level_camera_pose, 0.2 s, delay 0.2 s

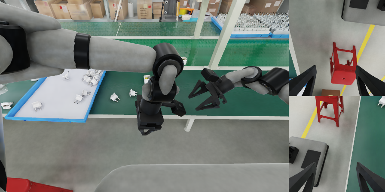R 187 406 355, -77 61 -16, -21 0 98, 60. L -5 406 256, -20 98 -4, 13 -1 -99, 58. Base. Camera 539, -1 72 69, 100 1 0
R547601339423561484479500598060 L499602314480598496513499401058 B500500500

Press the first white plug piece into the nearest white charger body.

R547601339423562484479500598061 L499602314480598496513499401059 B519504500
